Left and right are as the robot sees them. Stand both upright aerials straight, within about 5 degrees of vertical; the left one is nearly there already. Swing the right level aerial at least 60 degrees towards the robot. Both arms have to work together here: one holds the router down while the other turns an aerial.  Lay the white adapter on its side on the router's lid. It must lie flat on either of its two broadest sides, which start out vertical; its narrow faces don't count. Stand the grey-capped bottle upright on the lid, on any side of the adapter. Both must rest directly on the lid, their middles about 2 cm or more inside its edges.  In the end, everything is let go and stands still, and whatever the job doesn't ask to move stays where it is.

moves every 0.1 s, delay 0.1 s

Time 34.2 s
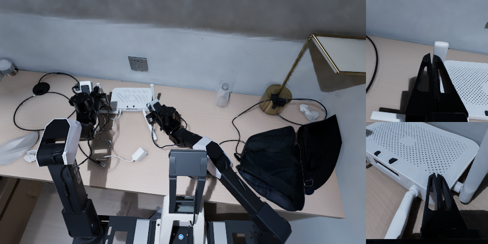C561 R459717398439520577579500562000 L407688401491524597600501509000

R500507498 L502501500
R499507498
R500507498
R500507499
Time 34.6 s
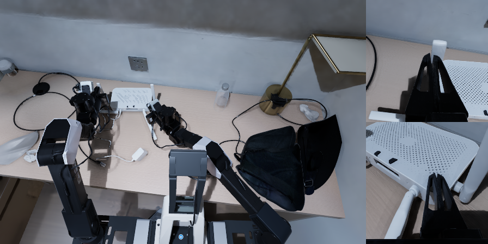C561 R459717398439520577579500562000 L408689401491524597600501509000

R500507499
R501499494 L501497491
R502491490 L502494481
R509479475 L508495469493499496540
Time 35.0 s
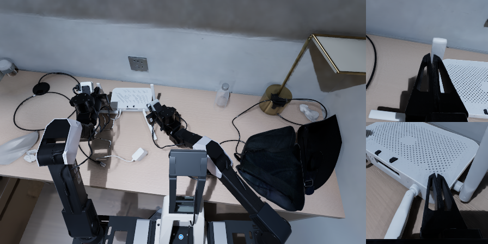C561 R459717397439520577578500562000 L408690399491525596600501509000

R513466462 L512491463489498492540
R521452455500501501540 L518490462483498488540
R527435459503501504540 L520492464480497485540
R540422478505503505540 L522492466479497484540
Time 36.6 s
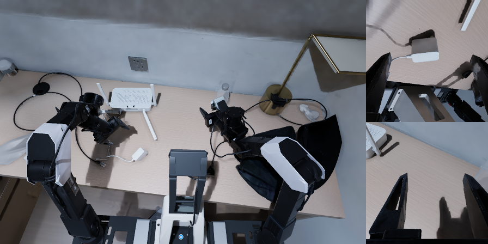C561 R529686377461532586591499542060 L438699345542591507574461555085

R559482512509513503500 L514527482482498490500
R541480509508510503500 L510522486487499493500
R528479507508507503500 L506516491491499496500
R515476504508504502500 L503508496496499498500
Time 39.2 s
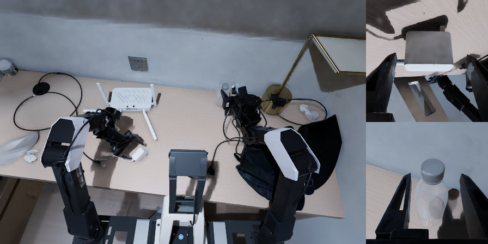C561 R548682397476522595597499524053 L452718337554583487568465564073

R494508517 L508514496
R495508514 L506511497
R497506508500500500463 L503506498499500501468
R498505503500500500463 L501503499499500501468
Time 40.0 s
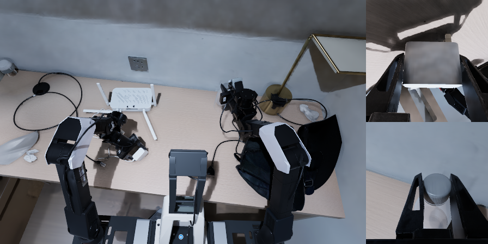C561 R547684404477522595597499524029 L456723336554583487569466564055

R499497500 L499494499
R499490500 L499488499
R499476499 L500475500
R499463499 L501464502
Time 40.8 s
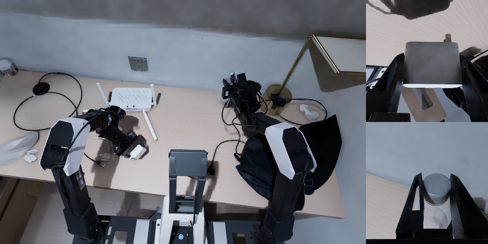C561 R548675404478526594597499523029 L455712334552584485569469565055

R498491499 L500496500
R499491499 L500497501
R498491499 L500497501
R499491499 L500497501
R499491499 L500497501
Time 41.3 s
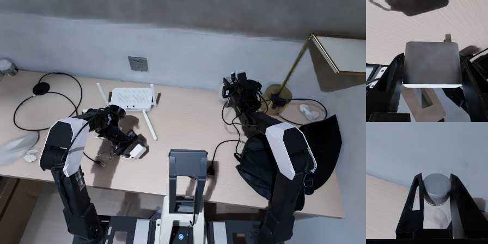C561 R548674404478525594597499523029 L455711334552584485569468565055

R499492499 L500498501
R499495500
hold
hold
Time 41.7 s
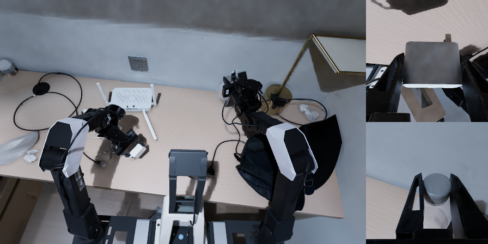C561 R547672404477523595597499524029 L455711335553584485569468565055

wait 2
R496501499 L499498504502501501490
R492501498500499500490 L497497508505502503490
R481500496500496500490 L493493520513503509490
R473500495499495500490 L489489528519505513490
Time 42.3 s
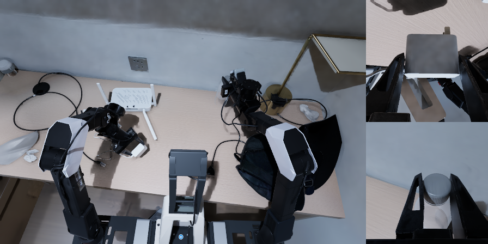C561 R545672404476523594597499525029 L454710337550586489571467562050

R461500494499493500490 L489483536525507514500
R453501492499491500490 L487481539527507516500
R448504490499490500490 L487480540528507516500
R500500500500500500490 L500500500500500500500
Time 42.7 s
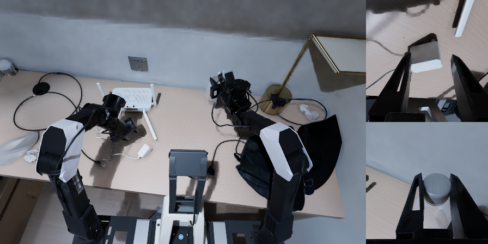C561 R530670401466523591594500535029 L448704351530594516583466544040

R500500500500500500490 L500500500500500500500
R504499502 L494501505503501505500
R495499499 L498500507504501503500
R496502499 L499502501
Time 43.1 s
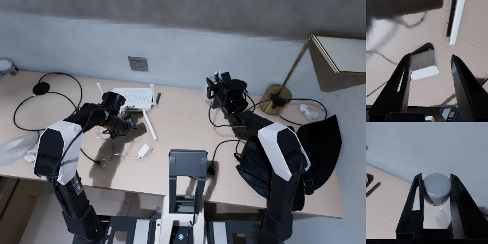C561 R529670401466522591594499535029 L448702353529594520584465541040

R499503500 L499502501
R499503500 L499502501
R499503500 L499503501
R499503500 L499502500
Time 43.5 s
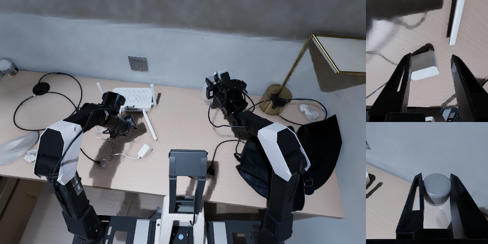C561 R528670401465522591593500536029 L448702353529594521585465540040

R499502500
hold
hold
hold
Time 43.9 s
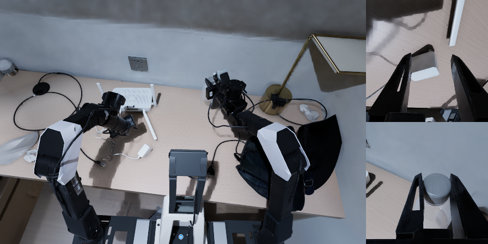C561 R528670401465523591593500536029 L448702354528594521585465540040

hold
R493500498500499500490 L500500499499499499540
R487501497500497500490 L500501498497498498540
R470503492500494500490 L501503493493497495531
R458505489500492500490 L502506489490495492511
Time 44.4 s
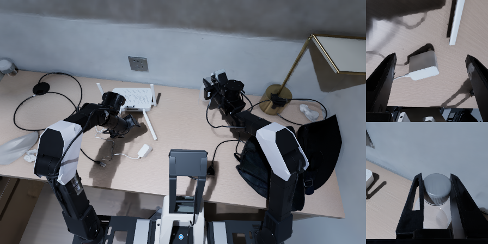C561 R524670400463523590592500538029 L448702353530593519584465541078

R447507484499490500490 L501508487487492490500
R446508483499489500490 L501509484484491489500
R448509481500489500490 L500510483483491489500
R451510480500490499490 L500511483483491489500
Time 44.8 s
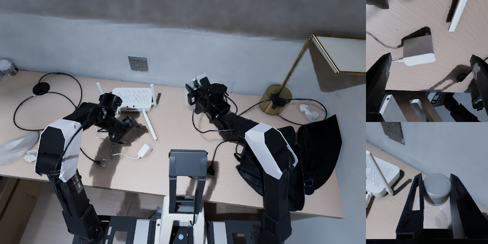C561 R505673394451523584586500550029 L450704348542590507574461555084

R454511480500491500490 L500510485485492490500
R456511479500491500490 L499509487487493492500
R468509485500494500490 L499506491490495495500
R478506490500496500490 L499504494493496497500
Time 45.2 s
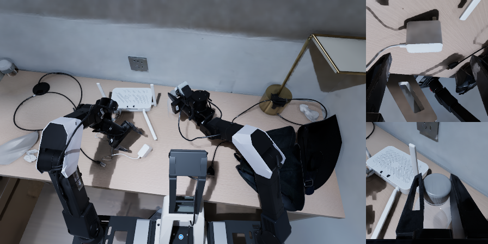C561 R487677387441524577579500561029 L450707343553585496564463567084

R491501497 L500502497496498498500
R498498499 L500501498
R501497500
R501498500
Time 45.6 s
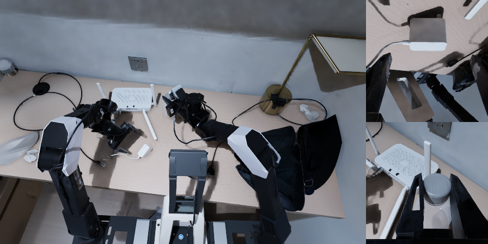C561 R483679385439524576578500563029 L450707342554584493562465570084

R501498500
R501498500
R501498500
R501498500
R500498500
hold
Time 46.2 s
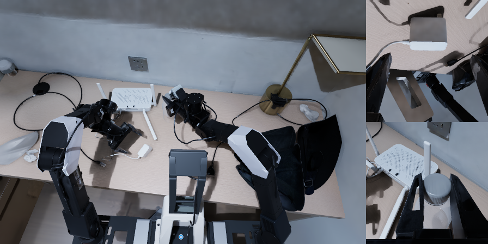C561 R484679385439524576578500563029 L450707341555583493562466571084

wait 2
R500504500 L502505499500499500494
R500509500 L505509499500499500494
R500513500 L511516497
R500516501 L515522496500499500500
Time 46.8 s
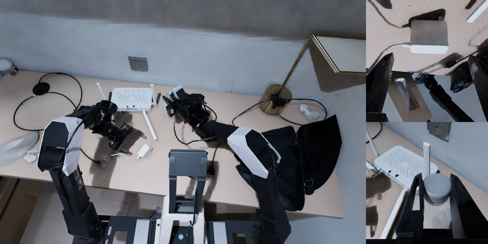C561 R484679385439522576578500562029 L451710341555583494560466572079

R500517501 L516525494500500500493
R501517501 L516525495500501501493
R501515501 L514521496
R500513501 L513519496
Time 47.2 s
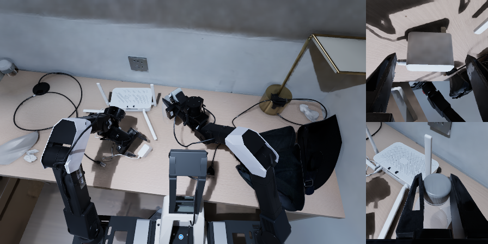C561 R483682384439523576578500562029 L457718341555583495559465573073

R500509501 L509514497
R500507501 L507510498
R501505500499500499522 L504506499500501500467
R501505500499500499522 L502503499500501500467
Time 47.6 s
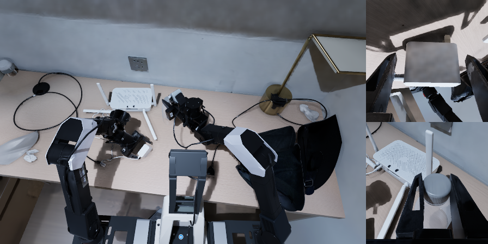C561 R483684384439523576578500563029 L459722340555583495559465573073

R501506501499500499516 L501501499500501500481
R500509501 L501501499500501501485
R500509500 L501501500500500501485
R500507500 L501501500500500500485
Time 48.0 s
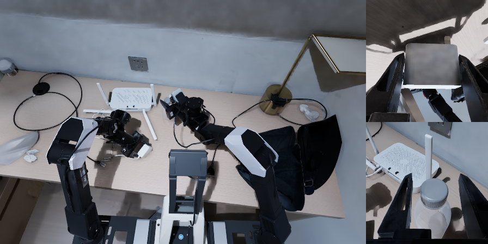C561 R483682384439522576578500562050 L460723340556583494559466573056

R500506500
R500504500
R500502500
R505499495 L501494499
R510497489 L500488500
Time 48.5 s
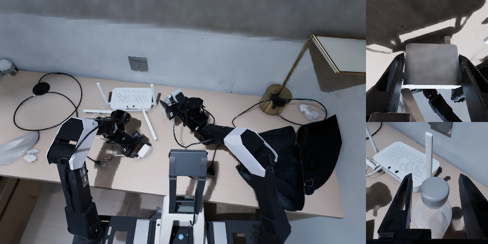C561 R483684384439522576578500563050 L460723340555583494559466573056

R521492476 L500474500
R529483466 L500463502
R539479453 L501464504504500499490
R544481446 L501471504504500499490
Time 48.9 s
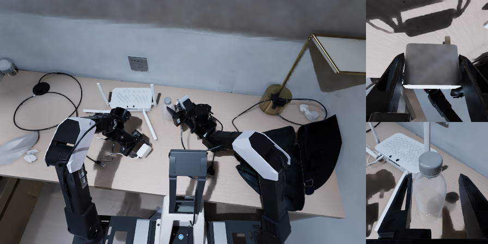C561 R492683375440524576578499562050 L460716338554583491560469574056

R544483443 L500483502
R542484445 L500491502
R531488459 L500495501
R520491472 L500495501
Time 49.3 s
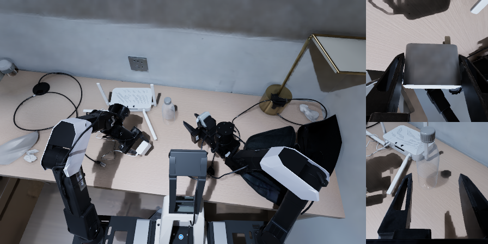C561 R508677355440524576578499562050 L460712339555583492560468573056

R509496486 L500495501
R503498494 L500495501
R500498498 L500496501
R499498498 L500498501
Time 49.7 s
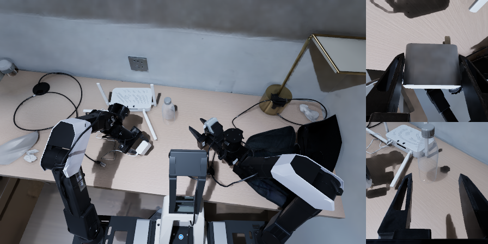C561 R512676350440523576578499562050 L460711339555583493560467573056

R499498498
R500498498
hold
hold
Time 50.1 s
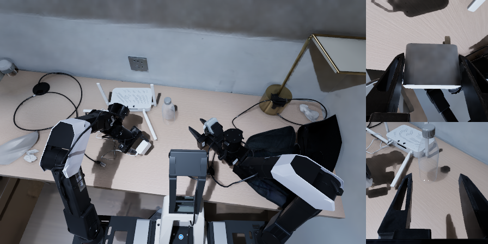C561 R511676350440523576578499562050 L460711339555583493560467573055

hold
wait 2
L498498504503501502490
L496496508505502504490
L492491518513504509490
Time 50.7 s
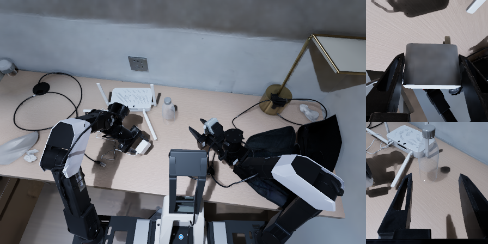C561 R511675350439523576578500562050 L459710340553584494560467573055

L488487526519506513490
L487481533523508516490
L486478537525509517490
L486478538526509517490
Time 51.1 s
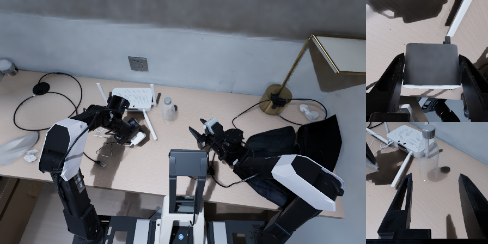C561 R512675350439523576578500562050 L453706351535593513573464557055

L485479538526508517490
L484483539526508517490
L482487542526508517490
L479496546526508518490
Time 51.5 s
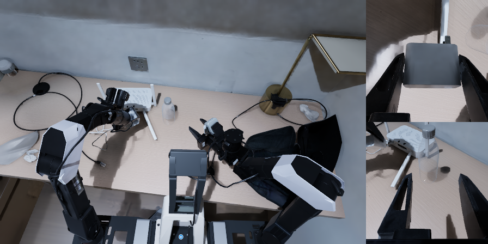C561 R512675350439523576578500562050 L447699368516588545588467533055

L475505547524507518490
L470515550524506518490
L467524553523506519490
L469529546518504516490
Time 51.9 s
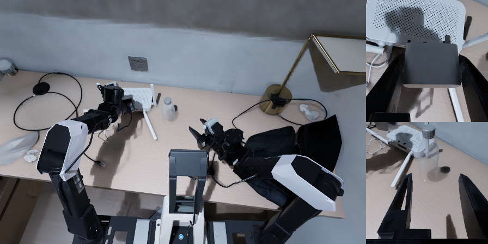C561 R512675350439523576578500562050 L438696388505565576598481510055

L472530540515503513490
L481525527509502509490
L487520517505501506490
L494514507501501503490
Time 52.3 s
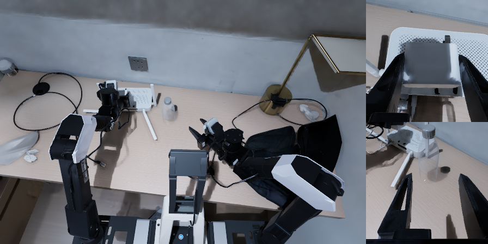C561 R512675350439523576578500562050 L430704403499549587600496504055

L497507503
L498502501
hold
hold
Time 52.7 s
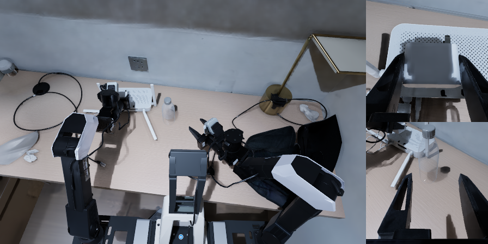C561 R512675350439523576578500562050 L429707403498550587600497503055

hold
hold
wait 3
L500505505
L500511511
